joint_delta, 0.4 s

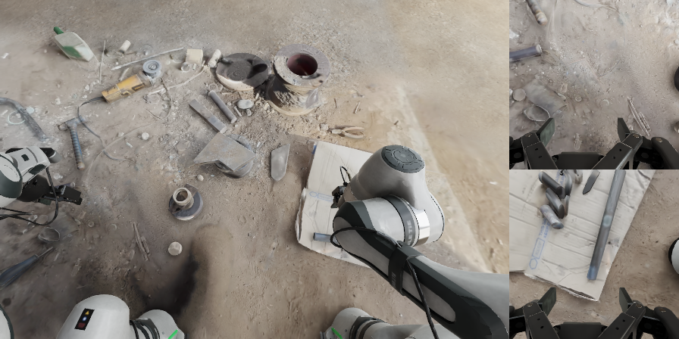R joints 18 -28 -9 -164 -4 131 96, 309 -251 181, -10 1 -100, -99 -9 9, 88. L joints 82 -11 -46 -143 -11 134 43, 370 569 200, 0 -1 -100, -1 -100 1, 88. Camera 150 3 893, 42 -1 -91, -1 -100 0

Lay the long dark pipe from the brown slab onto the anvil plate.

R376448453468443475508501 L500500500500500500500501
